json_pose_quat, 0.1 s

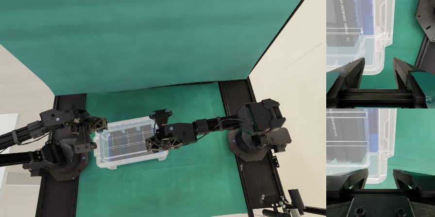R -19 -27 179, -1 1 -100, 8 -100 -1, 41. L 82 276 174, 0 1 -100, -8 100 1, 41. Camera -181 -14 985, 39 -3 -92, -10 -100 -1
{"right": {"position": [-0.019, -0.027, 0.179], "rotation": [0.005, -0.999, -0.041, 0.003], "gripper": 0.041}, "left": {"position": [0.082, 0.276, 0.174], "rotation": [0.001, 0.042, -0.999, -0.003], "gripper": 0.041}}

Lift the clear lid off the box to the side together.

{"right": {"position": [-0.017, -0.029, 0.173], "rotation": [-0.003, -0.999, -0.042, 0.003], "gripper": 0.040}, "left": {"position": [0.082, 0.278, 0.168], "rotation": [0.004, 0.042, -0.999, -0.013], "gripper": 0.040}}
